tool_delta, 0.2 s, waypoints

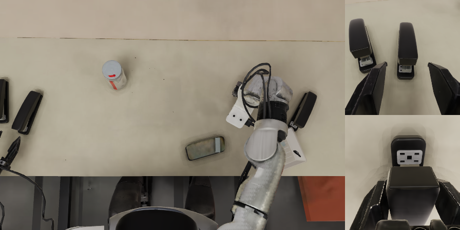R 231 841 191, 6 99 12, -87 0 49, 41. L -391 787 68, 26 43 86, 96 0 -29, 43. Camera 855, 3 99 16, 100 -3 0

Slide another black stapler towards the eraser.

R499497500501499499459 L500499499501499500501
